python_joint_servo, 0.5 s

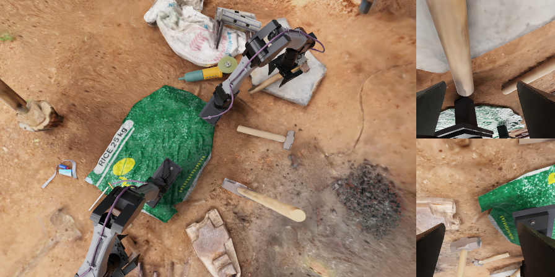R joints -79 95 76 -72 -1 30, 70 -489 234, 1 3 -100, -95 31 0, 87. L joints 66 117 78 -56 11 0, 155 513 132, 15 -15 -98, 90 -38 20, 87. Camera 160 -84 1160, -10 14 -98, 81 58 0
right.servo_j([-1.373, 1.658, 1.320, -1.256, -0.012, 0.516])
right.gripper.move(0.087)
left.servo_j([1.161, 2.034, 1.362, -0.979, 0.200, 0.004])
left.gripper.move(0.087)

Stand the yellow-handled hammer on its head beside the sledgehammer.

left.servo_j([1.182, 2.063, 1.379, -0.944, 0.107, 0.044])
